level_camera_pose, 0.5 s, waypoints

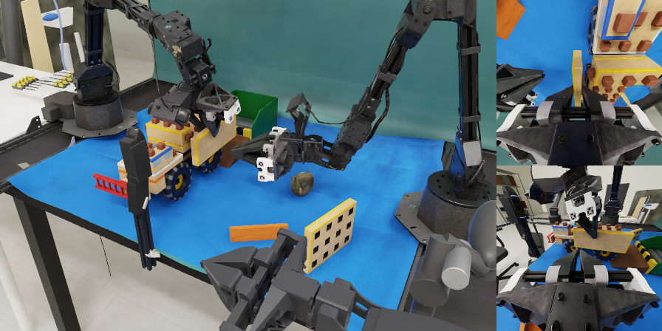R -23 422 772, -97 7 25, 25 0 97, 0. L -82 407 832, 12 96 26, -88 -2 48, 15. Camera 546, 0 51 86, 100 0 0
R494605443403507525525500597000 L479602458512596526412498548015

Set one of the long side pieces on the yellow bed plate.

R494606443403507524524500597000 L479600458513596525412499548000
